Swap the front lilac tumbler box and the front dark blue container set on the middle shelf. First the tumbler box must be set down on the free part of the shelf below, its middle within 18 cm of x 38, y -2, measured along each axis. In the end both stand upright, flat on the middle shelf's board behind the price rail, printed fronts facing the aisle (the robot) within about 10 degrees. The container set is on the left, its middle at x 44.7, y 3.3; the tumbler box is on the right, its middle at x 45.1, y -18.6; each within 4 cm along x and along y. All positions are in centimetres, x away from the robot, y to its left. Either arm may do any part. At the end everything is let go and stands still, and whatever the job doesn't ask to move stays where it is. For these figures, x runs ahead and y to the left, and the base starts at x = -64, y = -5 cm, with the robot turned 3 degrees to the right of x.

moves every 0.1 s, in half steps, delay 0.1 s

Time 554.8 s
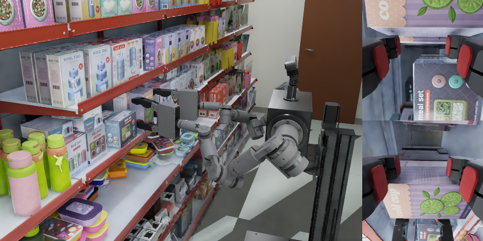C520 R455662770402500519500600499106e610697787 L439662728420499559497600498106e540689599 E500515

R502502508 L497500497
R502500508
R502500508
R502502508
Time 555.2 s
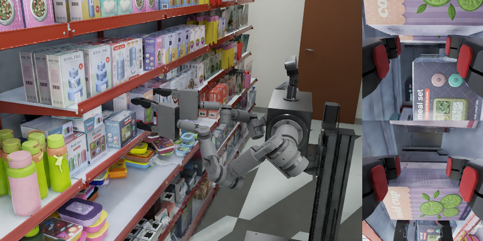C520 R456662772402500519500600499106e611697788 L439663728420499559497600498106e540689598 E500515

R502502508
R502500506
hold
hold
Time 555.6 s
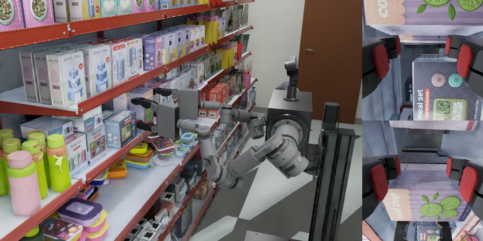C520 R456662773402500519500600499106e612698789 L439663728420499559497600498106e540689598 E500515

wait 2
R511502496 L511502494
R522502491 L522502491
R526500490 L526500490
R523500493 L522502491
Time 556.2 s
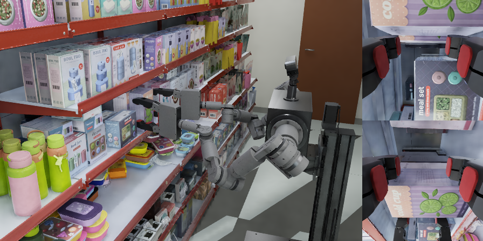C520 R459662772402500519500600498106e613699789 L441662727420499559497600498106e540691598 E500515

R523502493 L522502491
R525502492 L524502490
R525502492 L524504490e520522502
R522502491 L522504491e522522504
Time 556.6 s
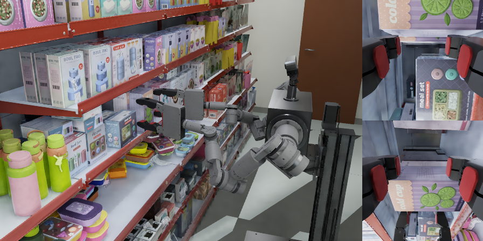C520 R464662770402500519500600498106e615700789 L446662724420499560497600498106e542693596 E500515

R519502494 L520502491
R517500495 L517500493
R517500495 L515502493
R515502495 L515502493
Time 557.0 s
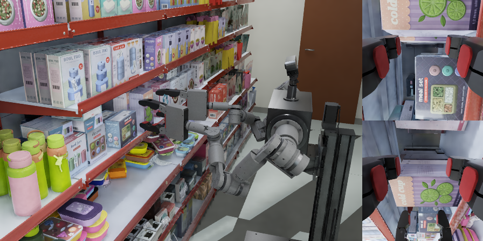C520 R468662769402500519500600498106e617702788 L450663722420499559497600498106e545697596 E500515

R513502496 L513502494
R513500496 L513500496e516512505
R509500495 L510502497e517512507
R508502498 L507502496
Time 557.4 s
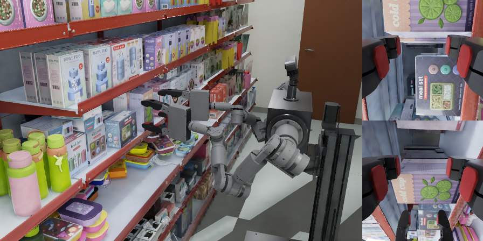C520 R471662767402500519500600498106e618703788 L453664721420499559497600497106e546699596 E500515

R510502497 L509500495
R510500497 L510500497
R508500498 L508502498
R506500498 L508502498
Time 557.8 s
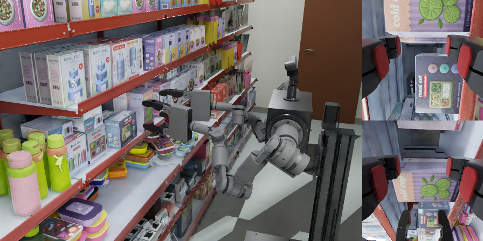C520 R473663767402500519500600498106e618703788 L454663721419499559497600497106e548700596 E500515

R508500498 L508500498
R508500498e510512491 L507500496
R507502496e510514491 L507500496
R507504496 L508502498e514508506
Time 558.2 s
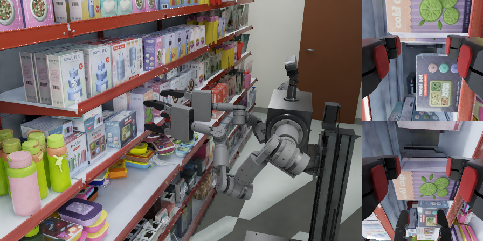C520 R474663766402501519500600499106e619704787 L456663720420499559497600497106e549701596 E500515

R508500498 L508502498e514510506
R508500498 L508502498
R508500498 L508500498
R506500498 L506500498
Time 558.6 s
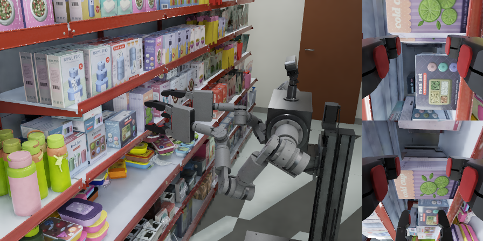C520 R476663765402500519500600498106e620705786 L458664719419499559497600497106e550702596 E500515

hold
Re506508494
Re506508494
hold
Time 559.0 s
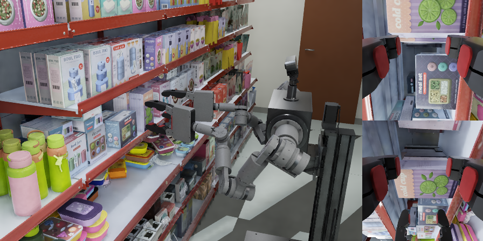C520 R477663764402501518500600499106e620706785 L458664719419499559497600497106e550703596 E500515

hold
hold
hold
hold
hold
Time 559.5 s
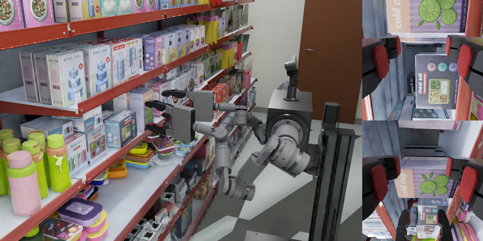C520 R477663765402501519500600499106e620706785 L458664719419499559497600497106e550703596 E500515

hold
hold
hold
hold
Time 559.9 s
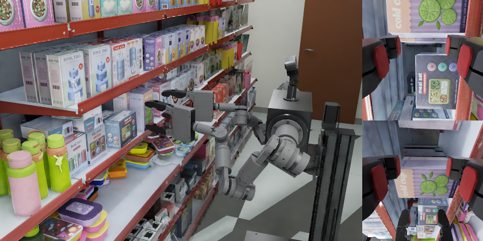C520 R477663765402501519500600499106e620706785 L458664719419499559497600497106e550703596 E500515

hold
hold
hold
hold
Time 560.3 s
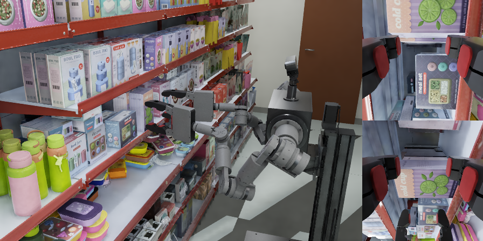C520 R477663765402501519500600499106e620706785 L458664719419499559497600497106e550703596 E500515

done
